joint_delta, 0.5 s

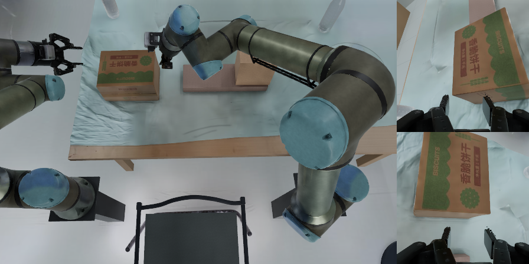R joints 128 -68 94 -144 -87 125, 480 114 203, 35 33 -88, 93 2 37, 49. L joints 87 -94 135 -168 -121 -93, 481 424 210, 48 -54 -69, -83 -1 -56, 50. Camera -157 -16 993, 39 1 -92, -1 -100 -1

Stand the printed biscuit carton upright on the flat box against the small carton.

R501511514473500501528 L500523514464500500528
